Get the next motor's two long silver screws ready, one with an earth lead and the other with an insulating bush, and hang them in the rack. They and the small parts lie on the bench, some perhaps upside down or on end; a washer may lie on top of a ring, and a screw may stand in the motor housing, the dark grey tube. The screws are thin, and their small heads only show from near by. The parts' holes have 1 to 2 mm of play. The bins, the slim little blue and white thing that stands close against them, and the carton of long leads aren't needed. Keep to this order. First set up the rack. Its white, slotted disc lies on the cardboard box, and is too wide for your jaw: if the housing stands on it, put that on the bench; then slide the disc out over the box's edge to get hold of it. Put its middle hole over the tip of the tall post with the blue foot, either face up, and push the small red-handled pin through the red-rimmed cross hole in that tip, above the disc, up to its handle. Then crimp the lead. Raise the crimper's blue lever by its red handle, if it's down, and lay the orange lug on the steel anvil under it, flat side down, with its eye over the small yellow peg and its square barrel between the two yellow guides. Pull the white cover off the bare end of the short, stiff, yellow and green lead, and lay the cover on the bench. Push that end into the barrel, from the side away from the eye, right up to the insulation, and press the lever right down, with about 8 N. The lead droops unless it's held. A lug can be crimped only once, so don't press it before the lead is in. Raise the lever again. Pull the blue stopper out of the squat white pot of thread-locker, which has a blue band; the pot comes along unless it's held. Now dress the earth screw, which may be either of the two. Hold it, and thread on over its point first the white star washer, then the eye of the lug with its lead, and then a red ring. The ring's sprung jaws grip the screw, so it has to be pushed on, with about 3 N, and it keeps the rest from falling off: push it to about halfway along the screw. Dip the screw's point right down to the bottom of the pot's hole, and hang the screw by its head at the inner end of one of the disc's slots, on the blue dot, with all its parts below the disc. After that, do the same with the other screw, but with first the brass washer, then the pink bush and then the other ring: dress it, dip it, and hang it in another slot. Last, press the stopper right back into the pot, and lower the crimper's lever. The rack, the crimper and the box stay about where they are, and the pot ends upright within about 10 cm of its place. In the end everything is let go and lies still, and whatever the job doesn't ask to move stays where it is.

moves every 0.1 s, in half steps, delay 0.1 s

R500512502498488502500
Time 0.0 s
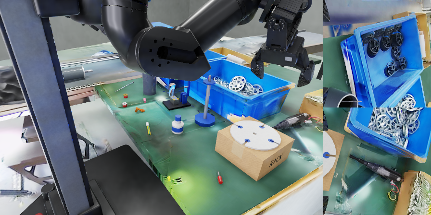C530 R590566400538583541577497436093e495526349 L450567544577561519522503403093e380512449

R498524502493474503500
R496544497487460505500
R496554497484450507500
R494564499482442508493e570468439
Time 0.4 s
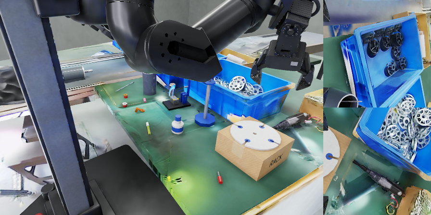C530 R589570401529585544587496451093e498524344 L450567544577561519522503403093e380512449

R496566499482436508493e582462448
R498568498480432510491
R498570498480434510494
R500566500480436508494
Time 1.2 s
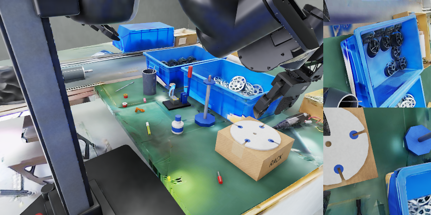C530 R586598402481596523590507543081e530512339 L450567544577561519522503403093e380512449

R506526499491472502500
R504512501496486501500
R501504504
hold
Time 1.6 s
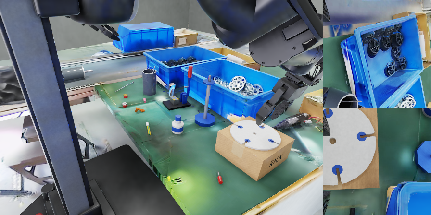C530 R587603401476596515582511557081e537510345 L450567544577561519522503403093e380512449

hold
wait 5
R498512500
R496524501
R496530499
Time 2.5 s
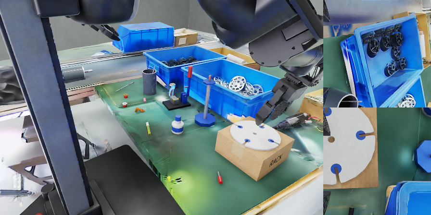C530 R587604402476596515581511557081e537511346 L450567544577561519522503403093e380512449

R498530500
R498520498
R496512499
R491506494
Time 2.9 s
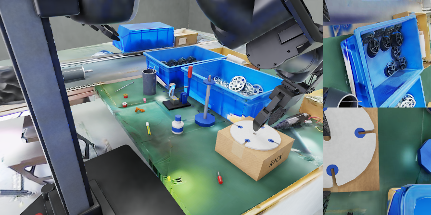C530 R586609402476596515581512557081e537511347 L450567544577561519522503403093e380512449

R481504486
R472502476
R467502471
R465502470
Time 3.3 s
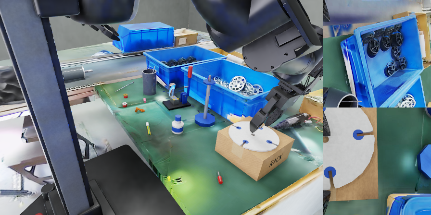C530 R582609400476596515581511557081e534512344 L450567544577561519522503403093e380512449

R465502470
R474498476
R479496481
R490480488
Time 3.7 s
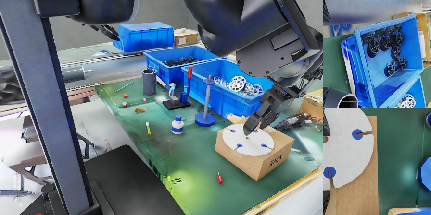C530 R577609396476596515581511557081e530512338 L450567544577561519522503403093e380512449

R496466491500502498500
R500458492504502493500
R492458490506502489500
R485462485510502480491
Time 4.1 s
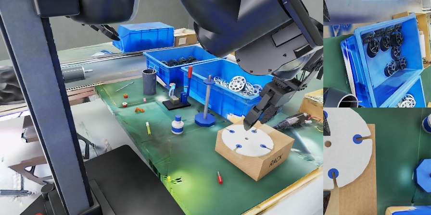C530 R575602395479596517582507557081e526510331 L450567544577561519522503403093e380512449

R481464482514504472491
R473468474515504466486
R469468471518506463490
R462476467518506461485
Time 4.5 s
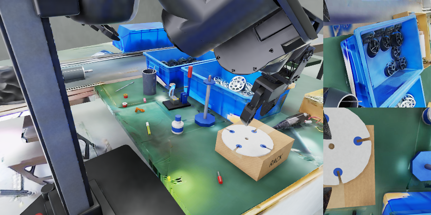C530 R573594393502596529582482554070e514505317 L450567544577561519522503403093e380512449

R460482467521506459489
R458492469520506461486
R460500465518508463490
R463506470518506465487
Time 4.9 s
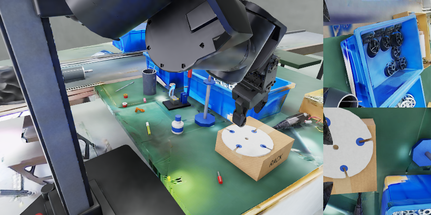C530 R568590389532584543574449545054e492497307 L450567544577561519522503403093e380512449

R463508472518506465491
R467512471517506467487
R463518474517506469491
R468520475515506468488
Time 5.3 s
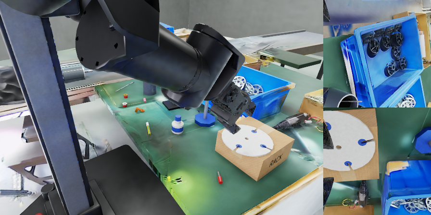C530 R564590385555565552557425533041e477494306 L450567544577561519522503403093e380512449

R466524477517504469492
R468526477517504469488
R474530478515506468491
R475534484516506471492
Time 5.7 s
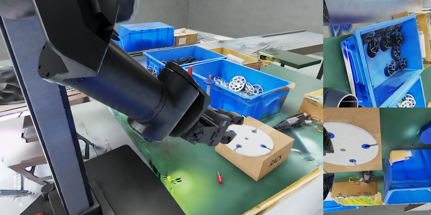C530 R558593381570542557537410521028e471497311 L450567544577561519522503403093e380512449

R477536485516504471495
R481540486514504472500
R482542486512504474500
R488538491511504478500
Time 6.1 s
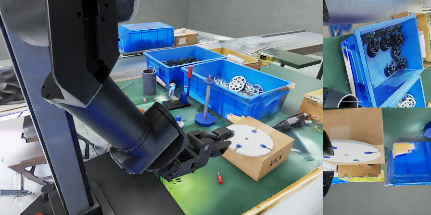C530 R553599377579519558517402509022e472507320 L450567544577561519522503403093e380512449

R489536494510502482500
R493530496507502485500
R497528495504502489500
R498520498504502491500
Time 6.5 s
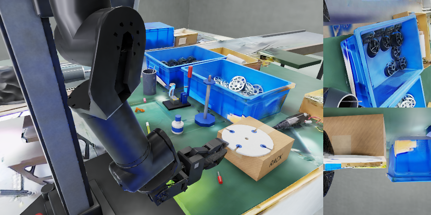C530 R551605376582505558504400502022e479518332 L450567544577561519522503403093e380512449

R498518498504500493500
R500510502
R504506501
R500500500
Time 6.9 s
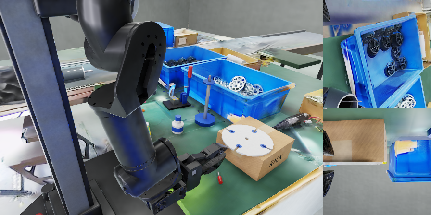C530 R550608375582500557500400500022e485522340 L450567544577561519522503403093e380512449

hold
hold
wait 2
R509498506
R518498514
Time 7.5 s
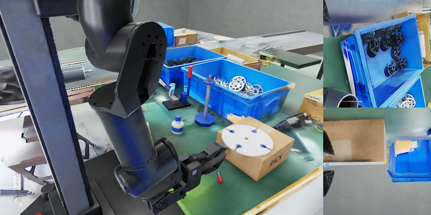C530 R551608376582500558500400500022e485522340 L450567544577561519522503403093e380512449

R527496518
R533498517
R533496517
R532496515
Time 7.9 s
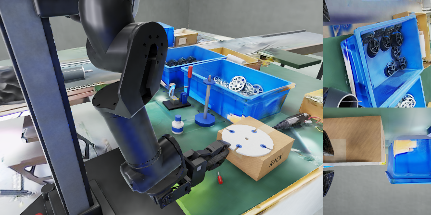C530 R555608379582500558501400500022e486523340 L450567544577561519522503403093e380512449

R519496506
R512496501
R507500497498502500478
R505500495498502500478
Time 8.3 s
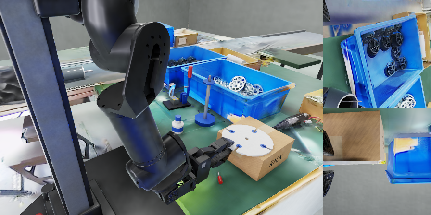C530 R557607381582500558500400500019e486523340 L450567544577561519522503403093e380512449

R503500496500500500485
R501500496500500500495
R502500498500500500495
R502500500500500500495
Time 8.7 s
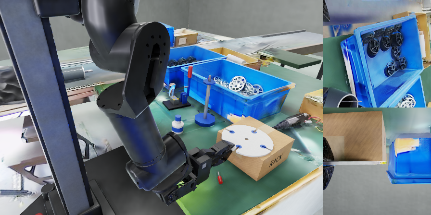C530 R558607381582500557500400500005e486522339 L450567544577561519522503403093e380512449

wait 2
R502484500 L512506484500506502500
R502466500 L523510470500512502500
R507446497 L537516449500522502500e466474515
R515438499499498496495 L544520436499526504500e456466524
R533426509500496492495 L549530422498530508500
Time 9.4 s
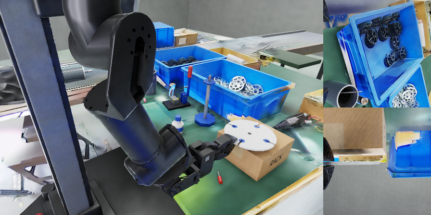C530 R560600381582501558500400500005e481518333 L456569538578561512513504401093e378510450

R543420519500496492495 L558528418499532506500
R540410545500496490495 L560526417499534504500
R529406565500496490495e490474467 L558526416499534504500e482486539
R502410588502496492495e481482482 L558526416499534506500e485488544
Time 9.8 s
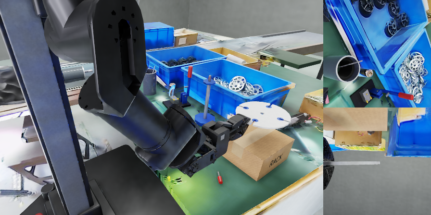C530 R568585388580497559495400502005e477513325 L466575523576565495491503400093e374508454

R481418602503496495495 L557528414499534506500
R453434609506500499495 L560526417499534504500
R441442604506502501495 L560524417499534504500
R423462602503502505495e458502526 L558524420501532506500
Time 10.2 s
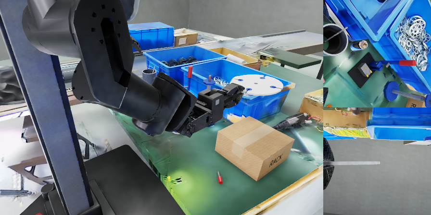C530 R566571405580494560492400501005e472511325 L476579508571567480471502404093e373507461

R416474599503504507495e467504530 L556526420499532506500
R408492599504502509495 L554520428499530504500
R410498596505502507495 L546520438499526504500
R427508577501502506495e485516544 L535516452500520502500
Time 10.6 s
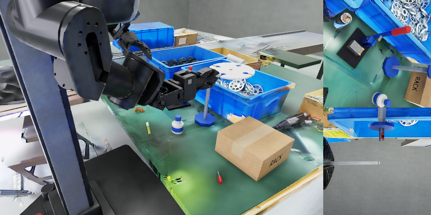C530 R548567426582497558496400500005e464512332 L488585492562570464449501414093e379511469

R435514564501502506495e501518535 L528512463500514502500
R453518547 L514508481500508502500
R466520536 L506502493
R487522514
